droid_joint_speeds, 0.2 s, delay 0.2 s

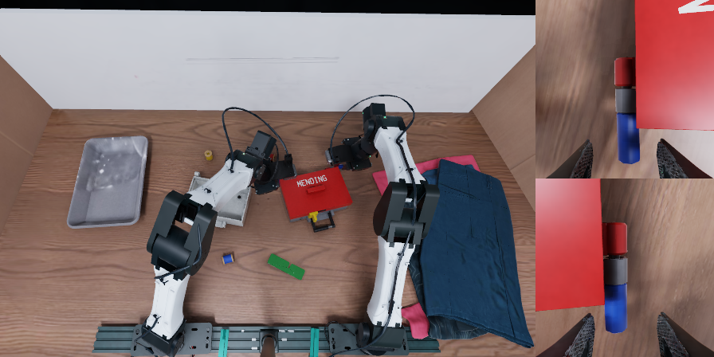R joints -4 143 127 -68 -17 -109, 508 -239 60, 12 28 -95, 95 25 19, 36. L joints -28 127 94 -34 12 50, 444 -7 59, 26 -35 -90, -95 -23 -19, 37. Camera 41 18 876, 45 -1 -89, 0 -100 1

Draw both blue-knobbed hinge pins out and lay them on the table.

[0.01, -0.02, -0.11, 0.09, 0.00, 0.01, 0.59, 0.00, 0.01, 0.00, 0.00, 0.00, 0.00, 0.59]
